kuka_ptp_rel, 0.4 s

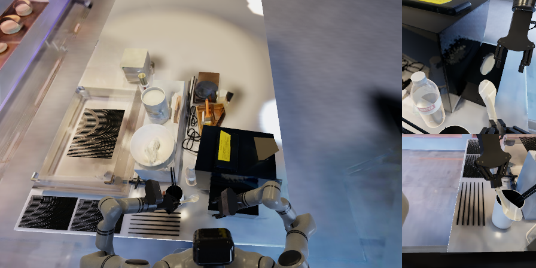R joints 33 102 -91 -119 -106 -103 150, 234 -31 215, 0 58 -82, 100 -1 -1, 53. L joints -11 -91 74 115 92 99 -141, 263 140 229, 17 -65 -74, -96 -27 2, 7. Camera 55 35 1245, 49 -1 -87, -4 -100 0

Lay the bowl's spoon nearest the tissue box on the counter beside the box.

R: PTP_REL {A1 7.61, A2 4.34, A3 -3.68, A4 3.72, A5 -4.23, A6 0.97, A7 3.82}
R: GRIP(52.3)
L: PTP_REL {A1 2.29, A2 -4.40, A3 4.34, A4 -12.29, A5 -1.72, A6 0.79, A7 24.60}
L: GRIP(0.0)
